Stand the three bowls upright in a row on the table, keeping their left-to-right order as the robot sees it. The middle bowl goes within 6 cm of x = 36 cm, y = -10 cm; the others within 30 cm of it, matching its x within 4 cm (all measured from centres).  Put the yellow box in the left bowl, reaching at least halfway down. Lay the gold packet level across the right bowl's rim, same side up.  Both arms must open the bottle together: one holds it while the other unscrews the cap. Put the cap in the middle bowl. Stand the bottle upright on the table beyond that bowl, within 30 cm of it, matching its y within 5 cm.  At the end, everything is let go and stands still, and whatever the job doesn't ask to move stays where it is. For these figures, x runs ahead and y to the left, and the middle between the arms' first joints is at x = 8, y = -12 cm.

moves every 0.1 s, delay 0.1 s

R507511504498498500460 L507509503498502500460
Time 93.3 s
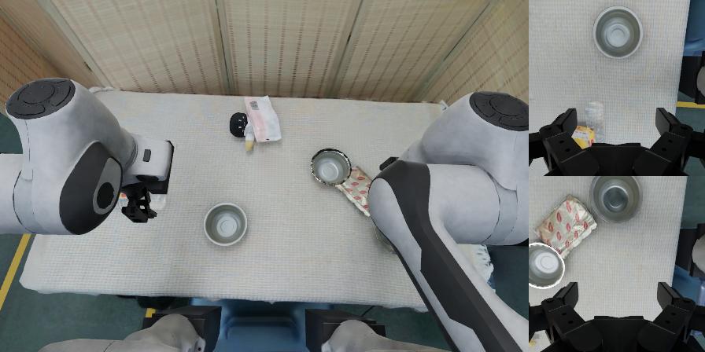C567 R568647289499600496499496400085e566558175 L444645293501600500499500400085e440559176

R513522507496495499460 L514519506496503501460
R519531511495494499460 L520527510495504501460
R518531512495493499469 L520527512496504501467
R518528511495493499478 L518524511496505500476
R519529512495494498488 L519525510495505501485
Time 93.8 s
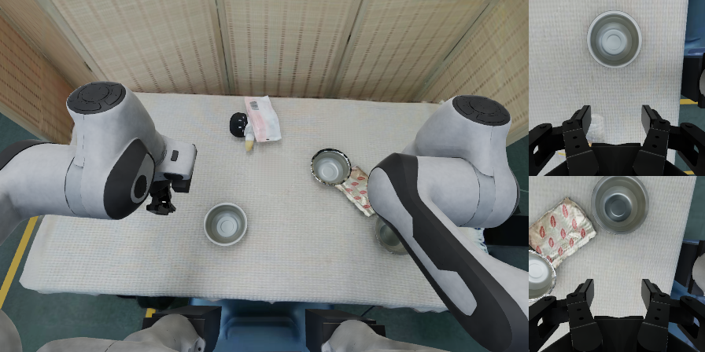C567 R575659292501599488508488401047e567554187 L451656296499600493492493401051e440555187

R519529512495494498500 L520526511495504501493
R519529512495493499500 L520526511495504501500
R512517508498496500500 L512515507497503500500
R512518508498496499500 L512515507497503500500
R514521507496494499500 L515519508497503500500
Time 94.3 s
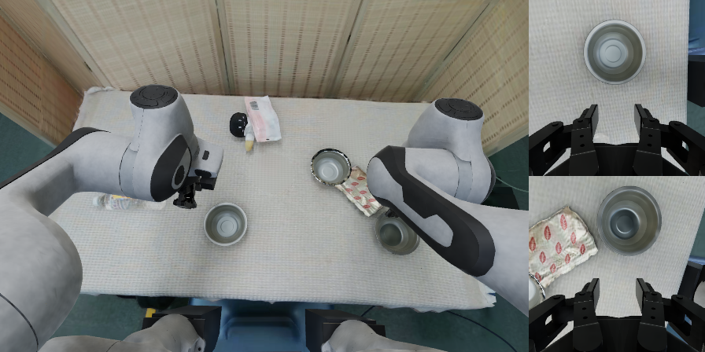C567 R584673296505598481518481404040e568551208 L460668300497599485485485402040e442551206

R519532510494493498500 L522529510495504501500
R514522510497496499500 L514519508497503501500
R512517509498496499500 L512514508497503501500
R513519507496494499500 L513517508497504501500
R520531510494493499500 L521529510494505501500
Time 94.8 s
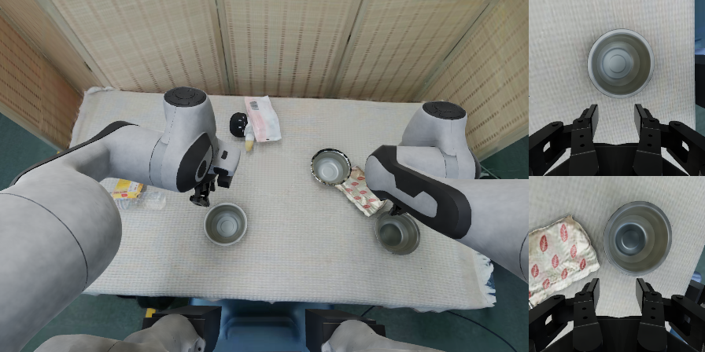C567 R591685300509596474527473408040e570552222 L468678303494597478478477405040e445552220

R517529512496495499500 L521529512495504501500
R512516509498497499500 L516521510496504501500
R507508504498497499500 L512516508497503501500
R506509503498497500500 L511515506497503501500
R506509503 L507511505
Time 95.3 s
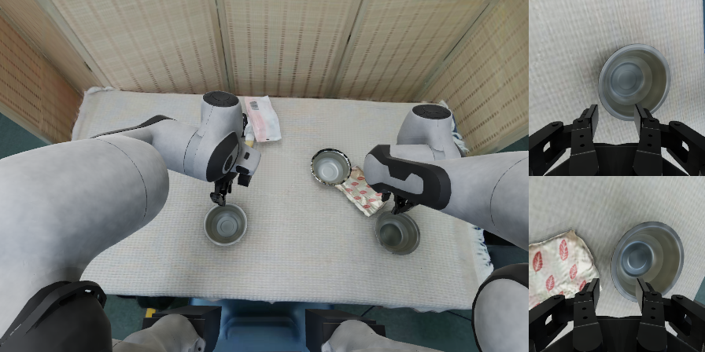C567 R597695303512594469533467412040e571555234 L476690307491595471472470409040e449555236

R504504502 L506508503499501500500
L506506503499501500500
L506507503
L506507503499501500500
L504506502499501501500
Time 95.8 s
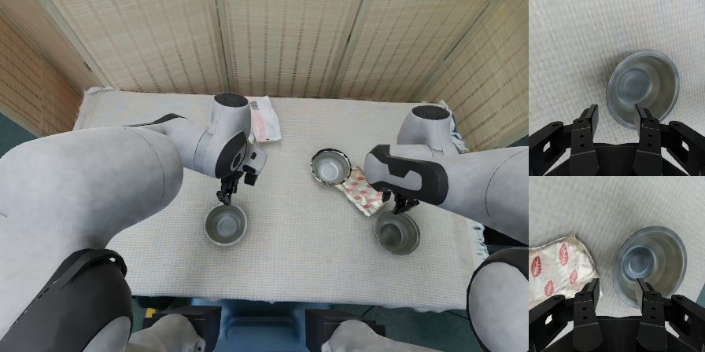C567 R598696303512594469534467412040e572556237 L479694308490595470471468410040e451558242

L504506503499502501500
L505507503
L503504502
hold
hold
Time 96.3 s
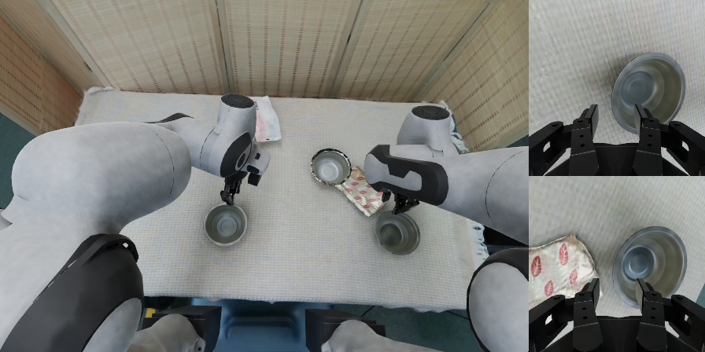C567 R598696303512594469534467412040e572557237 L480696309489594469469467411040e452559245

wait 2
R501510497 L499510496
R503520494 L497520492
R504529491 L496529490
R505530492 L496529491
R504525493 L497525493
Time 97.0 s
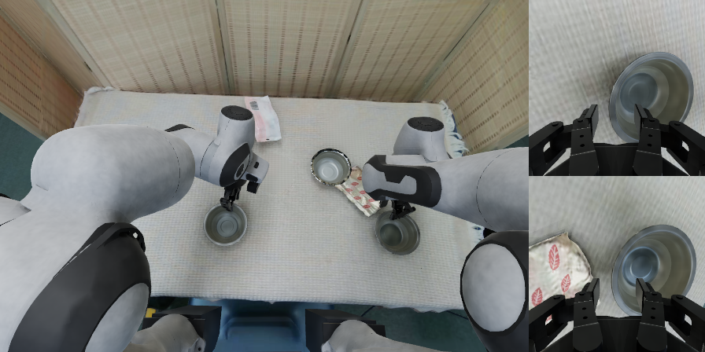C567 R599705300512594469534467412040e572558241 L479705305489594469469467411040e452561248

R504522494 L498523493
R503513497 L499514496
R502505500500500499460 L499505499499500500460
R501499501500500499460 L499498502500500500460
R501499500499500500463 L500498501500500500463
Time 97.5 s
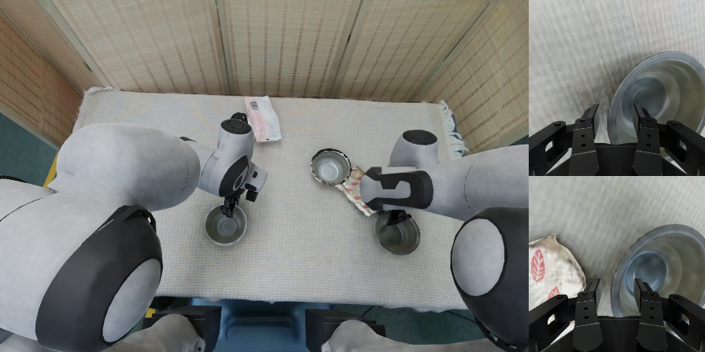C567 R600711299513594470534467412027e573561246 L478711304489594469469467411028e453563252

R500500499499500500473 L500500500500500500472
R500500500500500500483 L500500499500500500481
R500501501500501500491 L500500500500500500489
R499502501500501500492 L500502501500500499492
R500501500500500500493 L499502500500500500493
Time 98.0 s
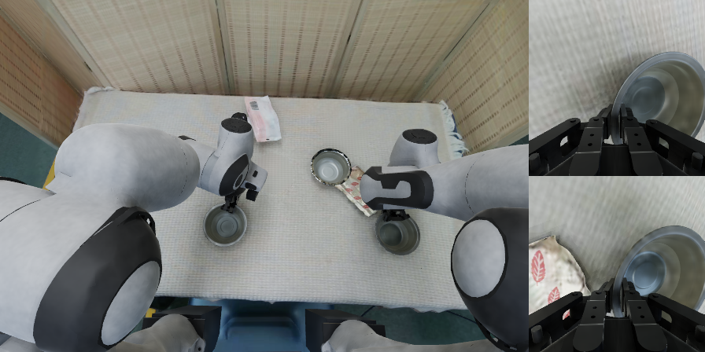C567 R600711298512594469533466412007e573560245 L479711304489594469469467411007e453563251

R500501500500500500493 L499501500500500500493
R500501500500500500493 L500501500500500500493
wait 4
R500491500 L500493500
R500483500 L500486500
R500475499 L500479500
R499473498 L500476499
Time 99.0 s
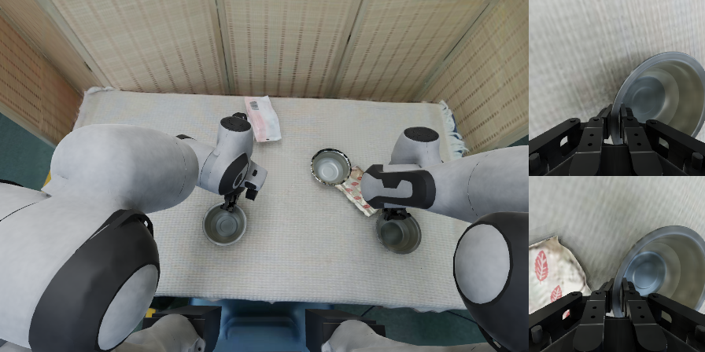C567 R600706299513594469533467412007e573559243 L478707304489594469469467411007e453562250

R499484498 L501486499
R500494499 L501494498
L501499499
L501498500
R500497500 L501497500
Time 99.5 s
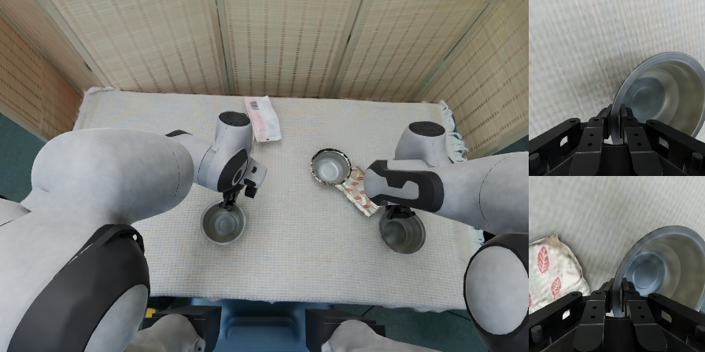C567 R600703298513594469533467412007e572557239 L478705304489594469469467411007e452560247

R500497500 L502497500
R500497499 L501497500
R500498500 L500498500
hold
hold
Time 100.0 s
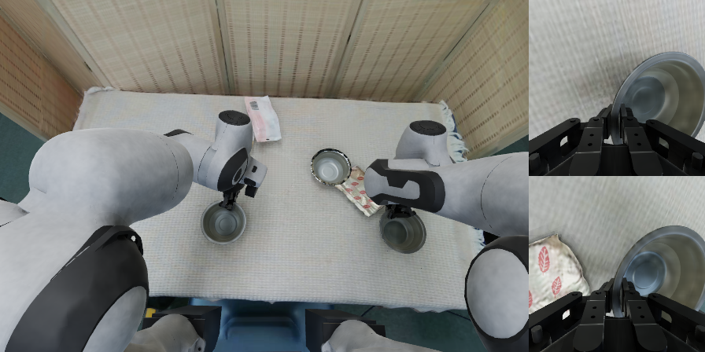C567 R600702299512594469533467412007e572557239 L478704304489594468469467411007e452560246

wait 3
R486500499500497500493 L488500496500506500493
R472500499500495500493 L475500491500512500493
R461500498500495500493 L468500489500513500493
R463499498500495500493 L471500491501511500493
R467499498500495500493 L475501492501511500493
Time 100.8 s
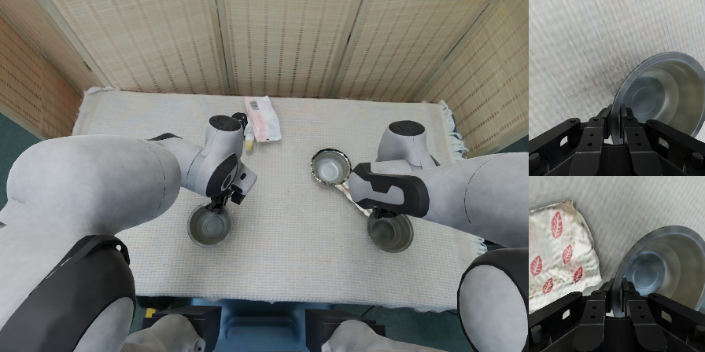C567 R586703299514594469541466415007e569557237 L468704300484594470455466418007e450558243

R478500498501497500493 L484501495501508500493
R476500498501497500493 L483501494501508500493
R473500498500496500493 L480501494500510500493
R462500499500494500493 L473501491501511500493
R474500498500497499493 L481501495501507500493
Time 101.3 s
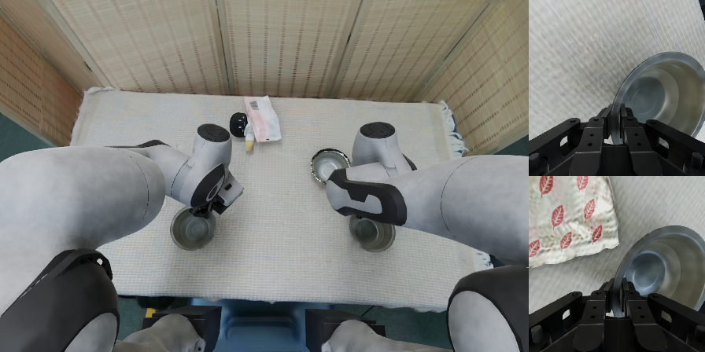C567 R571703298517594471548466419007e566556236 L457704297479594473441466427007e448556239

R479499499500497500493 L489504497501505501493
R475499499500495500493 L492508497500506500493
R461499499501494500493 L489511497500506500493
R473500498500497499493 L490508498501503500493
R479501499500497500493 L496510500
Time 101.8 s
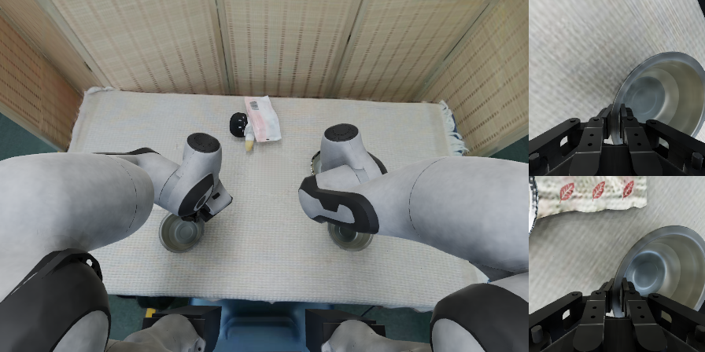C567 R556702298519594473554467423007e561556236 L451707295477594475435466432007e446556239

R475502500500496500493 L500513500
R465502499500495500493 L499516499
R473509498500497499493 L499509501500501500525
R487515501500498500493 L499502502500501500525
R495522502 L500500501500500500524
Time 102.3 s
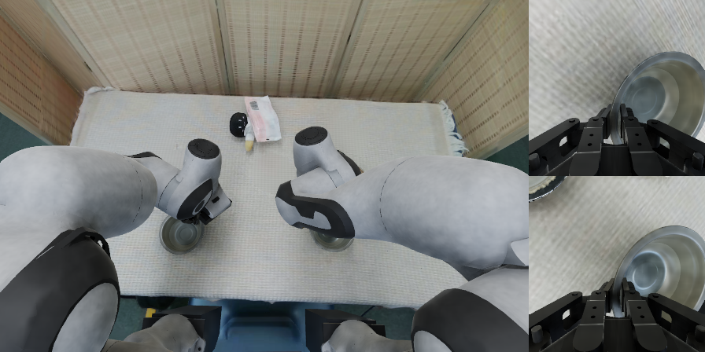C567 R545705298521594474559466427007e558558239 L451711295477594476434466432016e446558243

R497523501 L500501500500500500515
R500512501501500499525 L500501500500500500507
R501504501501500499525
R501498501501500500524
R501500500500500500514
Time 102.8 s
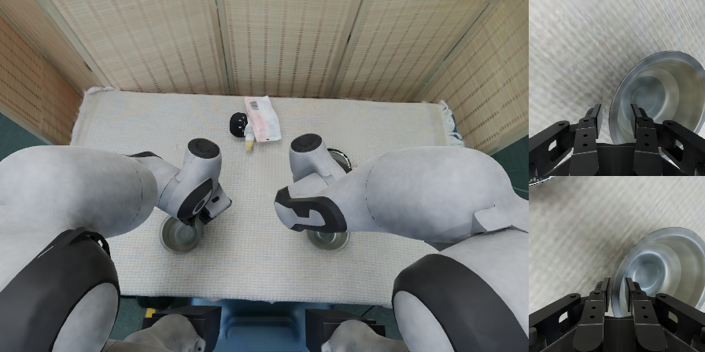C567 R544711298521594474559467427027e557560244 L451711295477594476435466432032e446558243

R500500500500500500505
hold
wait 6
R497487504
R494474507
R494463512500500500508 L502488503
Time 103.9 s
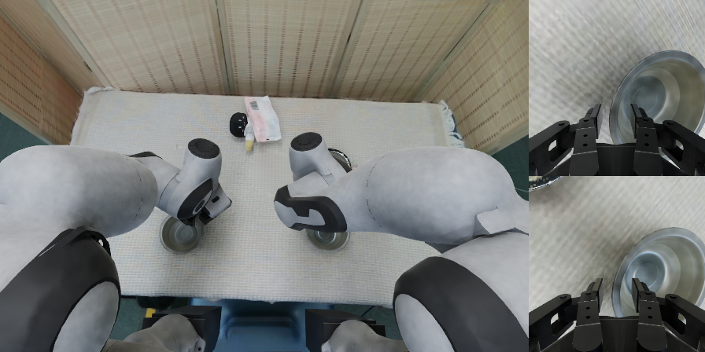C567 R543708299521594474559467427032e557559243 L451711295477594476434466432032e446557242

R496463512500500500508 L505477506
R503479514500494503505 L505465509500500500540
R508490515501488507500 L504464510499501499540
R509499511501490507500 L501474507499501499540
R511499513501490507500 L489485510497505496540
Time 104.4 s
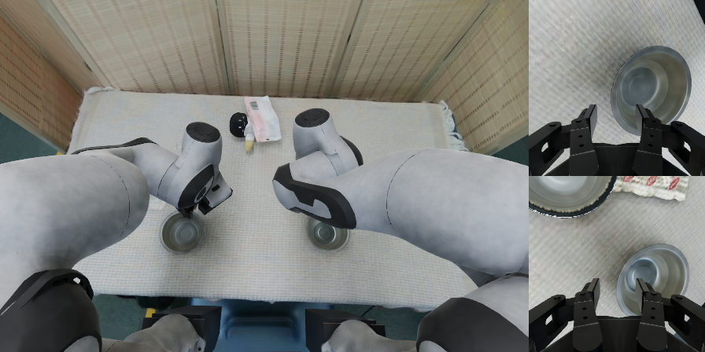C567 R544696307517596478570472434040e559556236 L453697300477594477434467433051e446555234

R511499515502487507500 L476491513496510493534
R511499515502490506500 L475494513496507493526
R512500513501490506500 L476494513497507494518
R509500514501488507500 L479496512496510493509
R511501515502490507500 L475495514496508493500
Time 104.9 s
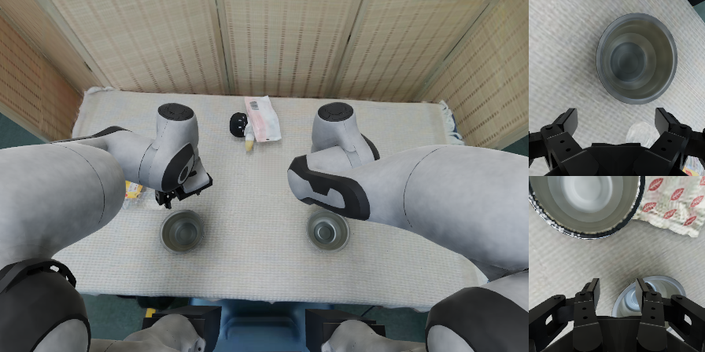C567 R549695314510598484585483450040e562556237 L442694307483595474420471447085e443555235

R513501515501490506500 L471495515496508493500
R510500516502488507500 L475495515496510492500
R510500516502489507500 L476495514496509493500
R513501515501489507500 L472495514496508493500
R512501515501488507500 L473495515496509493500
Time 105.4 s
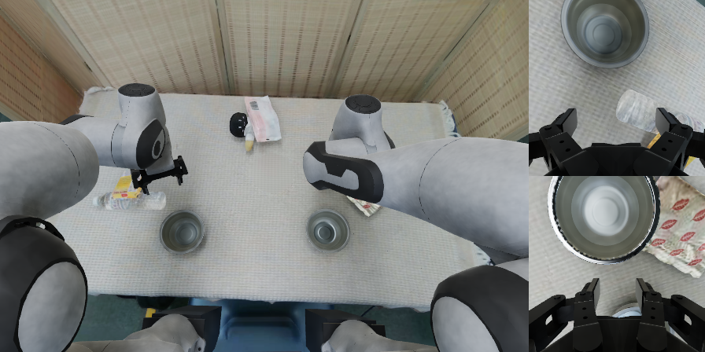C567 R556696321501599488594495468040e564557239 L427692315490595470410478462085e439557241

R509500516501490506500 L476496514497508493500
R511500515502490506500 L474495515497509492500
R510500515502488507500 L474494515496510492500
R511500515501489507500 L475494515496508493500
R512500515501489507500 L474495515496508493500
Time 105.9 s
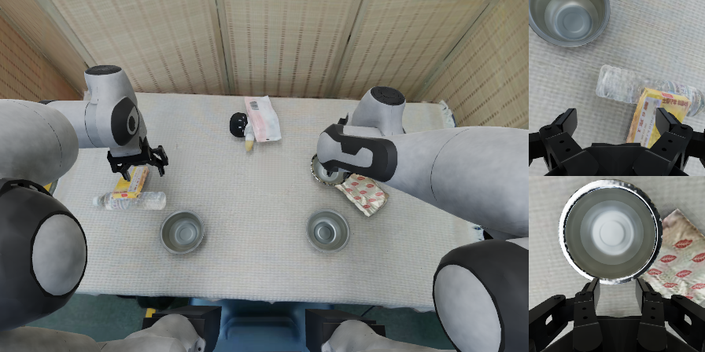C567 R562695329492599490599507487040e567559244 L412690323496594465403488479085e435561249

R510500516501488507500 L475495515496510492500
R509499515501490507500 L475495515496509493500
R512500517501488508500 L476495514497508493500
R513500520502485509500 L480495512497508493500
R510500514501490506500 L487496508498504495500
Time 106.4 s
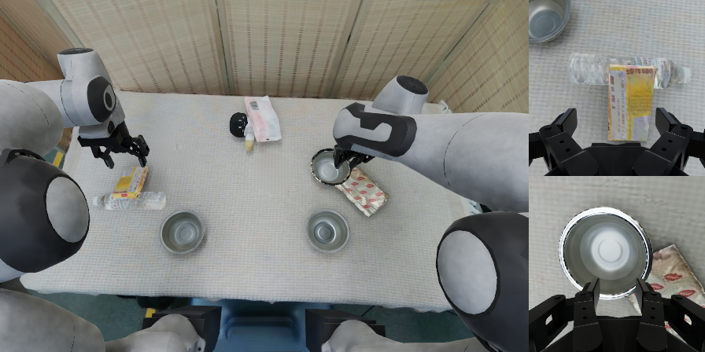C567 R567695337483598491598518508040e571562248 L401688330500592461400497495085e430566257

R509499512500492506500 L496498503
R505498512501490506500 L505500499
R510499515501490507500 L504499499
R509501509501494504500 L501498499
R503500506501495503500
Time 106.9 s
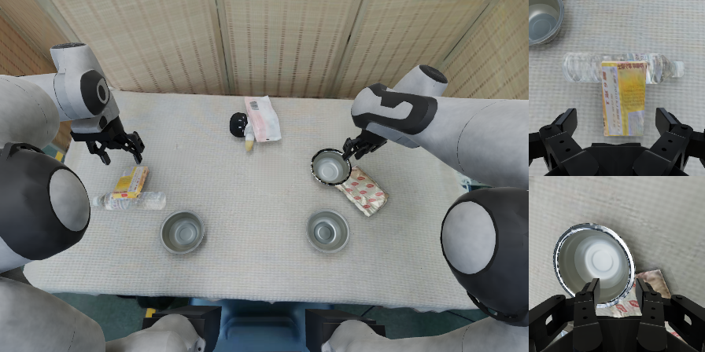C567 R573695344474596489592528525040e576566254 L398687331502591459400500496085e429568259

R501499506501495503500
R505499507500496503500
R507501507500496503500
R504500506500495503500
R503499506501495503500
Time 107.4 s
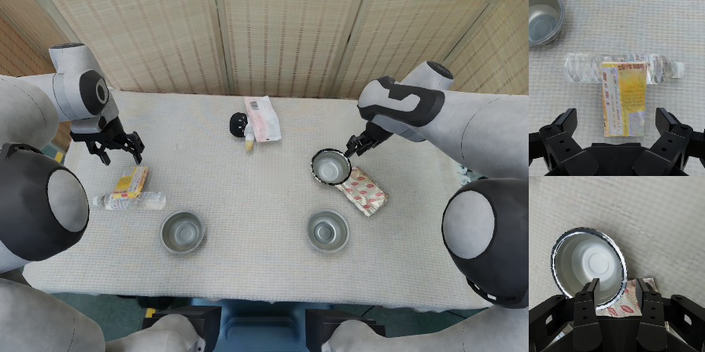C567 R575695347471595487589532534040e578568257 L398687331502591459400501497085e428568259

R504499505501496503500
R502500503
Le495500498
Le495500498
hold
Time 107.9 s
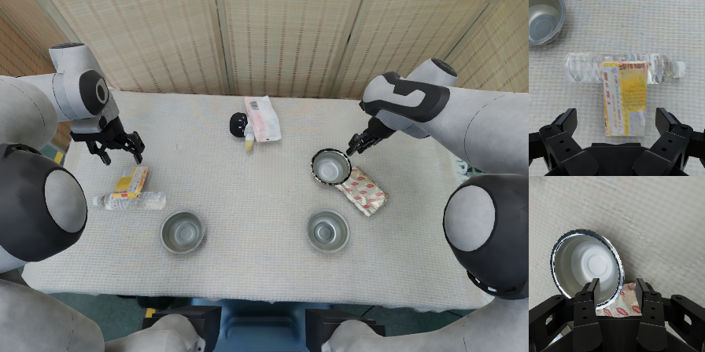C567 R576695348469594487587534537040e579569258 L399687331502591459400501496085e428568259

hold
hold
hold
hold
hold
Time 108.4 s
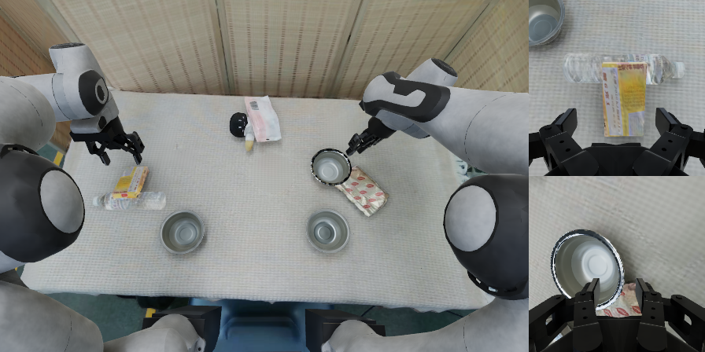C567 R576695348469594487587534537040e579569258 L398687331502591459400501496085e427568258

hold
hold
hold
hold
hold
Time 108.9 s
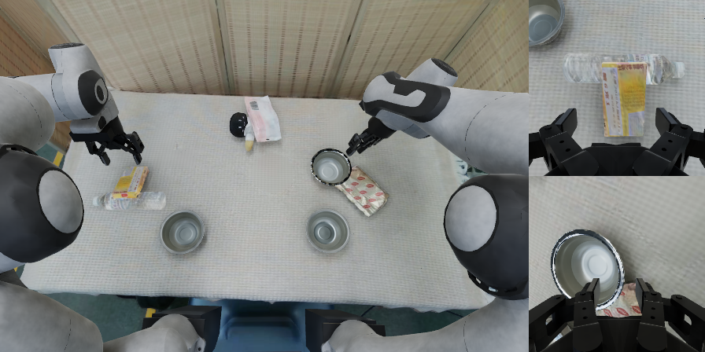C567 R576695348469594487587534537040e579570259 L399687331502591459400501497085e427568258

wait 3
R497511497 L498509494
R494521494 L495519487
R492530494 L493529481
R492529495 L493531480501499500500
R495516498 L496520488
R495515498 L498517491
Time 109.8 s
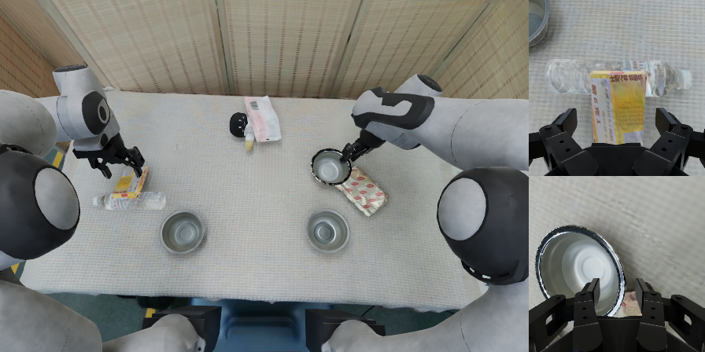C567 R573707345469594487587534537040e580573262 L396699323503591459400501495085e426568259

R493518498 L500518492
R494516498500500500460 L500525489
R498507499500500500460 L500525490
R501495501500500500464 L499513496500500501460
R501496499500500500473 L500503500500500501460
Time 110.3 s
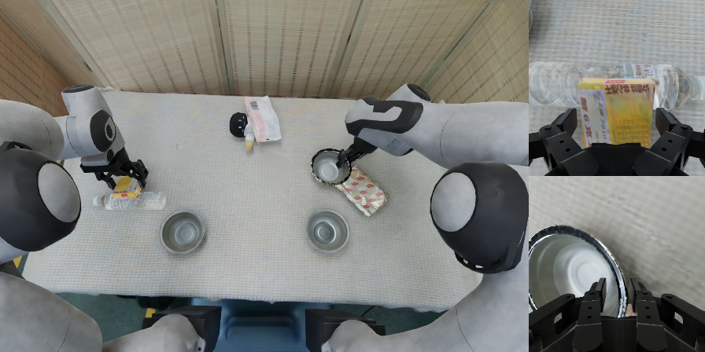C567 R571711345469594487586534537017e580575264 L396708319502591459400501495081e424570260

R500501499500500500483 L499499502501500500460e497500498
R500502499500500499491 L500500500500500500460e496500498
R501502500501500499493 L499501499500500500460
R501501500500500499493 L501501499500500500460
R501501500500500500493 L501501500500500500460
